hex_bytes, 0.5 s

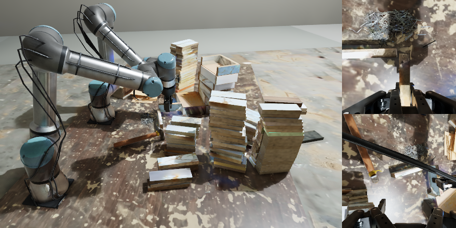R -12 616 1140, 3 92 40, 10 -40 91, 75. L -9 754 1384, 0 100 0, -10 0 99, 20. Camera 819, 0 51 86, 100 0 0

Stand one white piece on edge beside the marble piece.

7977447B298A7C983825B7FF7FF894800800800FFD
